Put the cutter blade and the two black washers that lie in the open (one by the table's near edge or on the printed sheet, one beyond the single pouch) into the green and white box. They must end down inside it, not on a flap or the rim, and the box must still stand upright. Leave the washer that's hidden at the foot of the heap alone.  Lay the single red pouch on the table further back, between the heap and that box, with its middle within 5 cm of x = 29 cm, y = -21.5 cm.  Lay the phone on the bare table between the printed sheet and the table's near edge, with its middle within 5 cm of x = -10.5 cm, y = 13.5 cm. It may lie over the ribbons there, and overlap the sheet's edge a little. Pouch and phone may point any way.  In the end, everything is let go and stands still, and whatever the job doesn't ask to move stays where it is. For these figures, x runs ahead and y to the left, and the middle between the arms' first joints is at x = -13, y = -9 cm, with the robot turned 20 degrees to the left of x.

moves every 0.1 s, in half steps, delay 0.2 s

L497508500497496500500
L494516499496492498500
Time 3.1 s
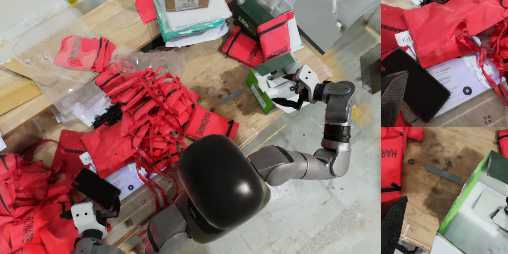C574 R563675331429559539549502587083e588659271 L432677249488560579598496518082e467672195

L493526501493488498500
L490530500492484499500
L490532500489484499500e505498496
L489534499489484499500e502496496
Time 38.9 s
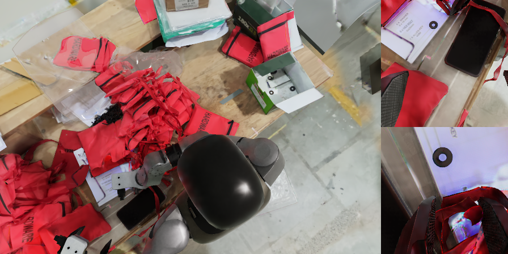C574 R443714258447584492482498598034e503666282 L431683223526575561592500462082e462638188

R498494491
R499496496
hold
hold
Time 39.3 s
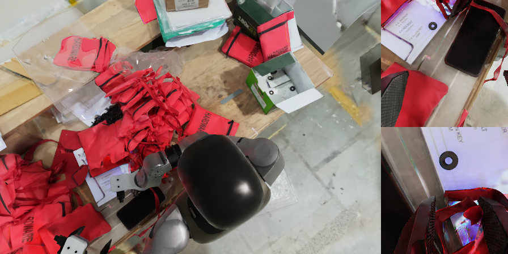C574 R442713256446584490480498598034e503665282 L431683223526575561592500462082e462638188

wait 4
R502496496500500503500
R505490493
R511484488498500507500
R515480487498502507500 Le494482505
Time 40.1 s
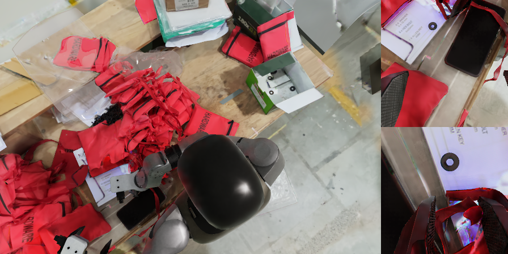C574 R442711255445583490479498598034e503666282 L431683223526575561592500462082e462638188

R517478486498500507500 Le492478509
R514482489
R516482494498500504500
R519480495497500505500
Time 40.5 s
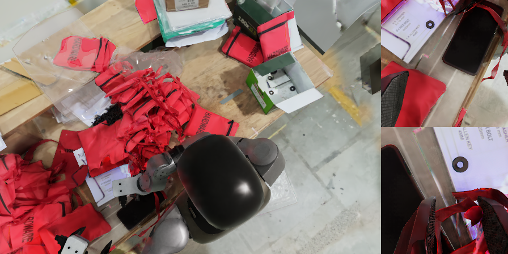C574 R444707253441580489479497598034e505668282 L431683223526575560592499461082e461636189

R522476492497498505500 L500502497
R521478494498498507500 Le492482509
R523478499497498505500 L500504503500500500493e490482510
R525480505498498504500 L499506508504500502493
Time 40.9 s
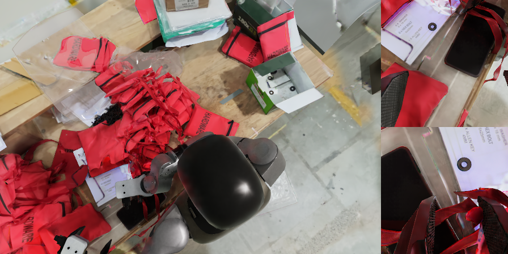C574 R447703251438577488478498597034e507671284 L431683222526575561592499462082e461635189

R526480507498496504500 L499506511507498502495
R528480508498496504500 L499508508
R520488509 L502506506
R521492513498498501500 L502512512504502502491
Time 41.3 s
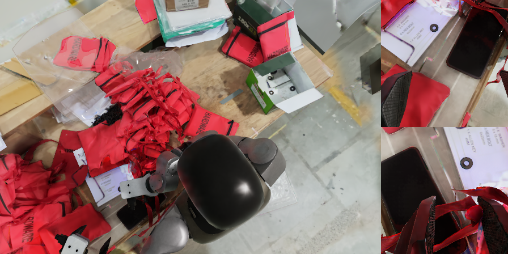C574 R450699251435574485475498597034e510672286 L431684224525574562593501462075e460635190

R524498519 L501516517508506504491
R529498526500498500500 L502522519508508504495e483506511
R529494523 L501524514505506503500e482504512
R529494526500498500500 L503522516507506502500
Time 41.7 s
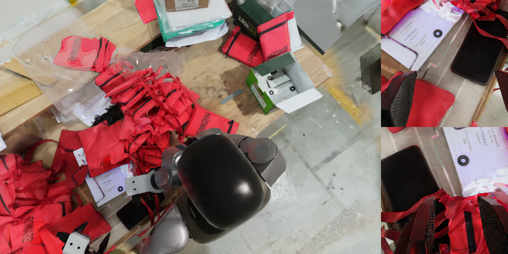C574 R454696253433572483474499596034e512674288 L430686227525572565591505460067e459636190

R525496518 L500516513507502502500
R525502521 L502516512503504500491
R527504524 L502516509500506500491
R530504527 L503518510500510500495
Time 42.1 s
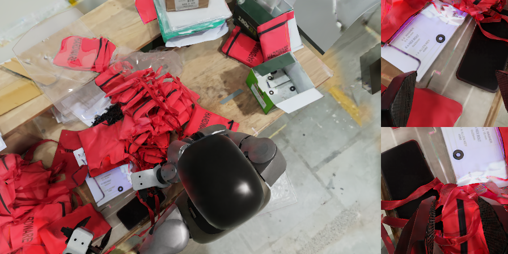C574 R457694256432571481472499596034e516674291 L430689230525569568591508458063e457638192

R530504527 L505520509498510501500
R532504526499500498500e530498530 L506520508498510501500
R530504527e532496533 L505520509498510501500
R529502523 L502518509500510500500
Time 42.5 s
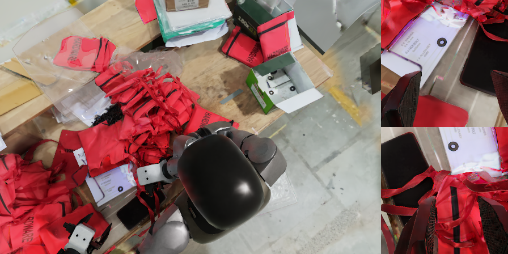C574 R462694261432571482473498596034e519675295 L430692232528568568588510454059e455641193

R530502517499500498500 L504520507497510500491
R532504523500504500500 L506520508496510498491
R533506525 L506520508493512498495
R533506525500506497500e536496522 L506518511494512499500
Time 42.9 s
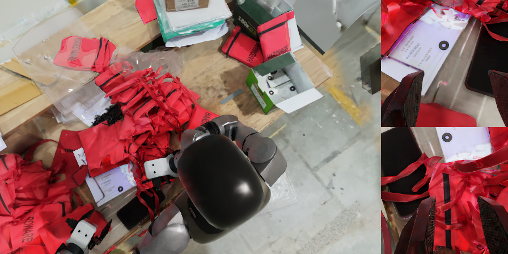C574 R466693264431570481473499596034e524674299 L430694235530568567586511450051e453643194

R533506525500506497500e535492523 L505520509494512499500
R532506520500506497500 L505520509494510499500
R521506513 L504516505494508499500
R517508512 L505518506490510498492
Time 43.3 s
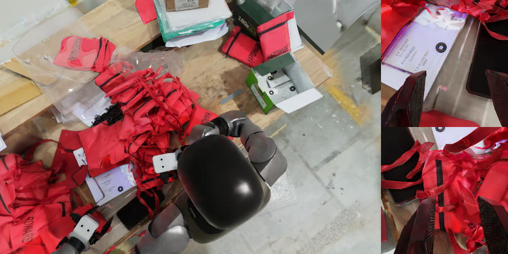C574 R471693268430570484475498597034e530674302 L430696237534568565583511445051e451646196

R516508513499506496500 L504520515492512499492
R520510515499506496500 L505526519489514499495
R519510513497506497500 L506526513489514499500e484506521
R513508513 L505526512487514500491
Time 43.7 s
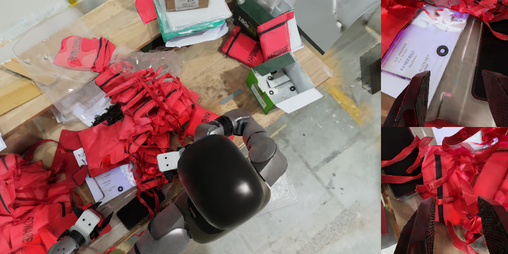C574 R473692268430569483476499597034e532674303 L431699241538569562580510440043e449648199

R508508509e510492510 L503526513487514500491
R505510509e506490511 L506526516487512500495
R505510509 L505524512487510500500
R504510507 L505522509486510501500
